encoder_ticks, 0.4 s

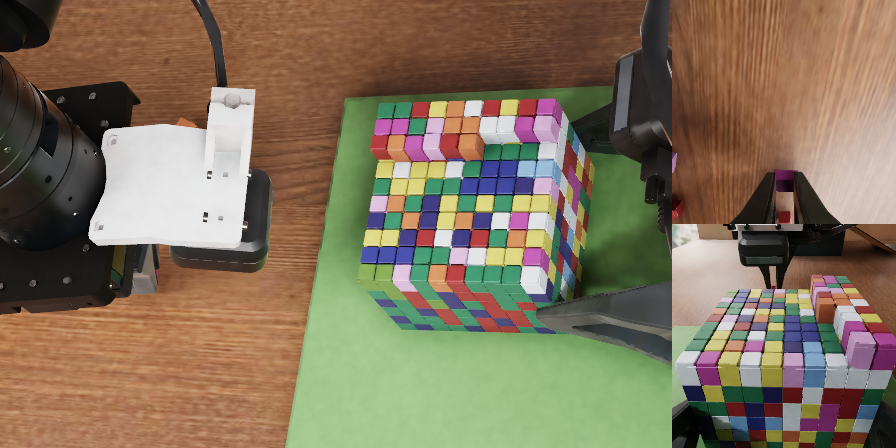R joints 15 135 48 58 -74 -28, 326 10 28, -2 99 -14, 100 2 0, 81. L joints -5 106 60 -43 -1 78, 305 229 18, 0 3 -100, -99 -12 -1, 10. Camera 25 -203 698, 37 41 -83, 18 -91 -37
2223,3582,2592,2707,1205,1725,81,1987,3253,2729,1553,2031,2930,10

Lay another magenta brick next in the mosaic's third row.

2223,3582,2592,2707,1205,1725,78,1988,3258,2725,1562,2042,2932,4
